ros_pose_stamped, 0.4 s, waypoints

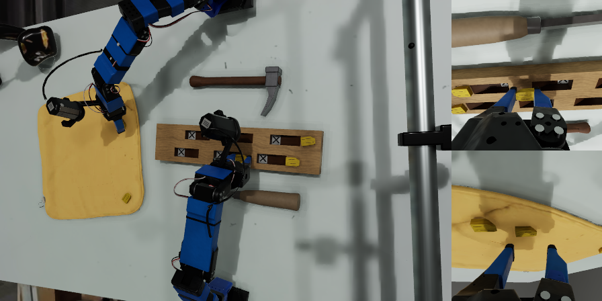R 272 -67 55, 47 42 -78, -61 79 5, 37. L -40 14 59, -5 -28 -96, 99 -11 -2, 25. Camera -273 -21 699, 38 2 -93, -92 -3 -38
right_pose: {position: {x: 0.2723, y: -0.0666, z: 0.0554}, orientation: {x: -0.295, y: 0.895, z: 0.132, w: 0.307}}
right_gripper: {position: 0.0369}
left_pose: {position: {x: -0.0401, y: 0.0140, z: 0.0593}, orientation: {x: 0.737, y: 0.660, z: -0.114, w: 0.091}}
left_gripper: {position: 0.0254}

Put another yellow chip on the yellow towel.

right_pose: {position: {x: 0.1561, y: -0.0864, z: 0.0753}, orientation: {x: -0.395, y: 0.870, z: 0.142, w: 0.259}}
right_gripper: {position: 0.0377}
left_pose: {position: {x: 0.0742, y: 0.0413, z: 0.0799}, orientation: {x: 0.598, y: 0.782, z: -0.114, w: 0.133}}
left_gripper: {position: 0.0000}
